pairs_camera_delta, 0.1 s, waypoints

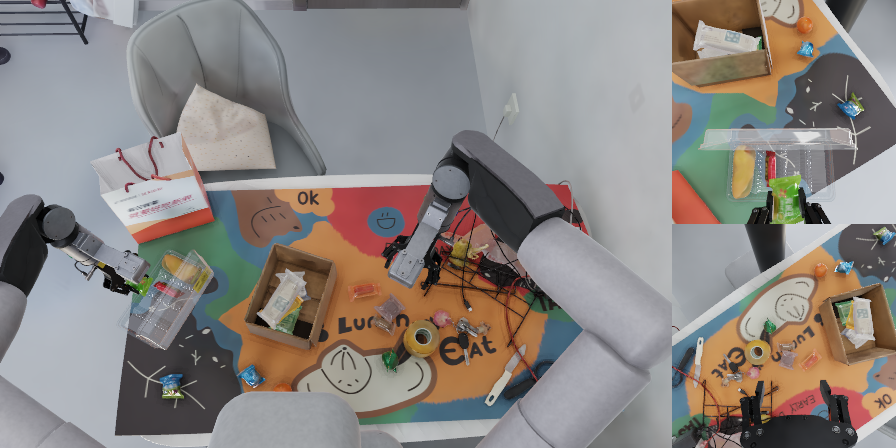R 133 89 988, -19 65 73, -85 -49 21, 70. L -426 125 1147, 31 49 81, -43 83 -34, 30. Camera 1237, 1 -42 -91

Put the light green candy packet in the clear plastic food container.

R: position x=+0 y=+0 z=+0 rotation rx=+0.2 ry=+0.2 rz=+0.1 grip=+1 | L: position x=+3 y=+14 z=+15 rotation rx=-0.4 ry=+0.1 rz=-0.1 grip=-2
